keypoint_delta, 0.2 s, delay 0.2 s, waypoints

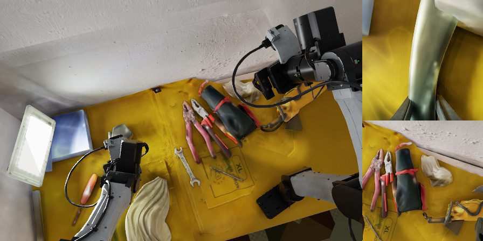R 223 632 341, -23 89 39, 85 -1 53, 98. L -202 931 177, -36 85 39, 90 20 39, 22. Camera 950, 0 94 33, 100 0 0

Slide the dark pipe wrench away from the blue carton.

L521498465478491498518501514
